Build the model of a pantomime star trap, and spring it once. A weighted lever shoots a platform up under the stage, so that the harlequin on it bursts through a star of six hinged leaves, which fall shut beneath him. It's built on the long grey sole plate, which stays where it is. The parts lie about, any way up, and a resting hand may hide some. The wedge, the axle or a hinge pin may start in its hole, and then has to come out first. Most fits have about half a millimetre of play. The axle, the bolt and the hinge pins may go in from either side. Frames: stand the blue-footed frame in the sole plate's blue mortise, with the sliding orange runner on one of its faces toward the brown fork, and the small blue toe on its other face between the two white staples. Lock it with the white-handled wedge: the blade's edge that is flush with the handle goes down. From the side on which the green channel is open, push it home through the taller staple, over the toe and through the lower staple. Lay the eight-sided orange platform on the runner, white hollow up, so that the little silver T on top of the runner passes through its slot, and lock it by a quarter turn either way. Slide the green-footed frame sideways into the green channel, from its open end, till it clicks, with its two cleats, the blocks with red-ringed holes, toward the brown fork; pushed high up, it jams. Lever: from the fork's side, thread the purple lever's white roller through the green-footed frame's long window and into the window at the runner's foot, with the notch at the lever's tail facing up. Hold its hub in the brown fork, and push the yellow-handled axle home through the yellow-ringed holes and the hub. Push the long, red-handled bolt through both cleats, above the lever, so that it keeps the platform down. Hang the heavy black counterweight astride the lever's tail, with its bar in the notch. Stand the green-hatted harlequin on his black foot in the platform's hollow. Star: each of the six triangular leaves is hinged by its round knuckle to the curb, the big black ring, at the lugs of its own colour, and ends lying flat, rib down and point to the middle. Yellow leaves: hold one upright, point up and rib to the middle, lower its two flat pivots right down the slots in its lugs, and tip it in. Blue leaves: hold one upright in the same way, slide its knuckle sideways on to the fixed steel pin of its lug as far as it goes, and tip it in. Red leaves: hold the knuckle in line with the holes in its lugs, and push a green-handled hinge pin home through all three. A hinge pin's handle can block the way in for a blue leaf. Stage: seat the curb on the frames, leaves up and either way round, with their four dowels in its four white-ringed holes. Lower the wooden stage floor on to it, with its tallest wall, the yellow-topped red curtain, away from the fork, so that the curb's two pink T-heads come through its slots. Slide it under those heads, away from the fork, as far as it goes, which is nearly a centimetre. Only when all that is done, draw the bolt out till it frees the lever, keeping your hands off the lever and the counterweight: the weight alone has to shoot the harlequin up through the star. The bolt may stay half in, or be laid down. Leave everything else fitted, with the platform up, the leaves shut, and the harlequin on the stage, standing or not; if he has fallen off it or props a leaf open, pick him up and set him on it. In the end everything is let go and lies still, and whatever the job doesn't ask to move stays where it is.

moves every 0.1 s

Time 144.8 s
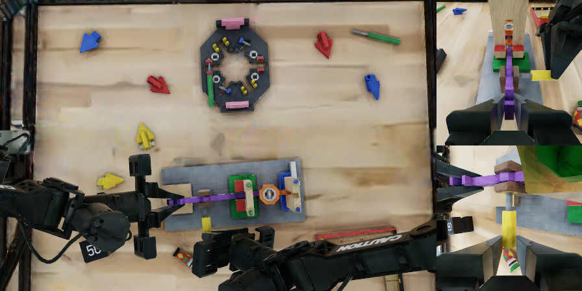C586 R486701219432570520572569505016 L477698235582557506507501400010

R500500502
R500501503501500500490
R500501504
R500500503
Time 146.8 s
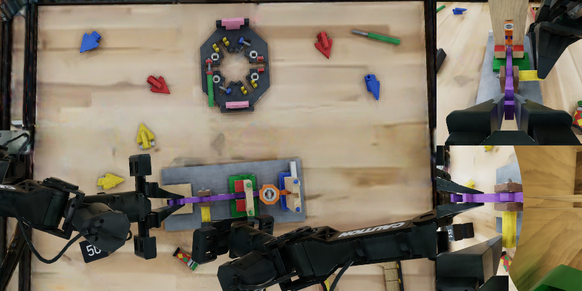C586 R486701224431570519572569506016 L477698235582557506507501400010

hold
hold
hold
R500500500500499500514 L500501500500500500517
R500501499 L500500500500500500517
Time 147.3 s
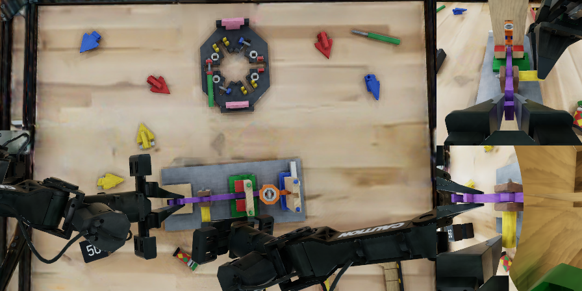C586 R486701225431570519572569506021 L477698235582557506507501400018

R500500500499500500516 L500501500500500500515
R500500498499499500506
R500499498
R500499498
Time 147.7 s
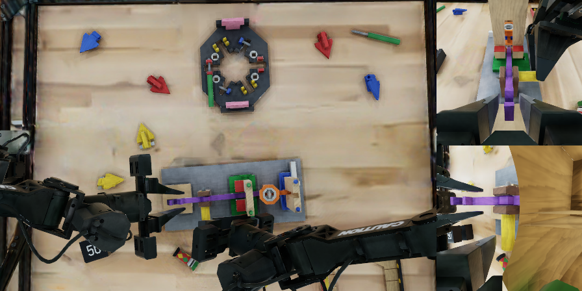C586 R486701225432570519572569506032 L477698235582557506507501400026

R500500498
R500500498
R504492497 L497495500
R508486497 L494491499
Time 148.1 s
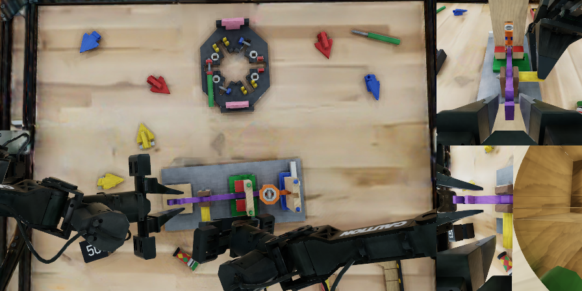C586 R486701225431570519572569506032 L477697236582557506507501400026

R509481494496505501500 L490486499
R509482492492510501500 L488484499
R505488492490512501500 L488485500
R501495492490511501500 L489487500
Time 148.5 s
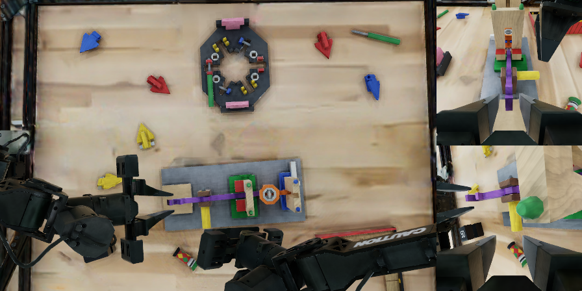C586 R489693221433571520571570490032 L472691235582557506507501400026

R499498494492510502500 L491489500
R498500494491512502500 L495494500
R498500492489514502500 L498498500
R497502491487515502500
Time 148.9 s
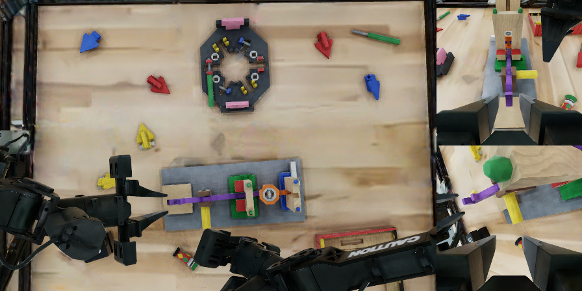C586 R488693219434572523565569469032 L470689235582557506506501400026

R496503492487516503500
R496504492488516503500
R496504491489515503500
R496504491488515503505
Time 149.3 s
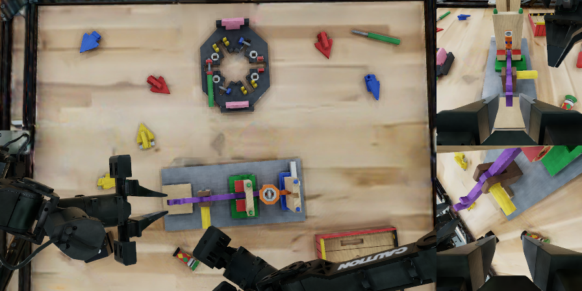C586 R487694216436572525554566447032 L470689235582557506507501400026

R496504492488516504505
R497504492488516504500
R497504491489516504500
R497504490489515504500
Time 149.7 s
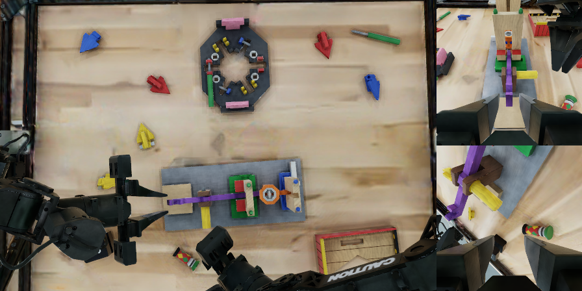C586 R485696212437573528533558426036 L470689235582557506507501400026

R497504492489515504500
R497504492489516505500
R498504491489516505500
R499505491489516505500
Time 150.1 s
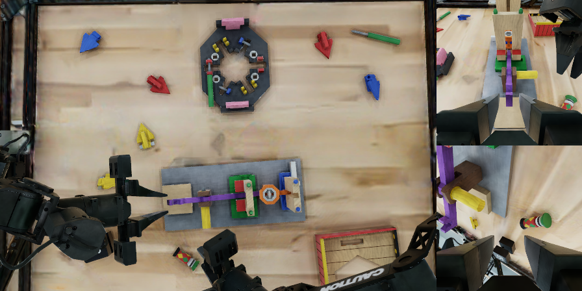C586 R484698209439573531512548413036 L470689235582557506507501400026

R498505491489516505500
R498505491489516505500
R499505491490515505500
R499504492490515506500
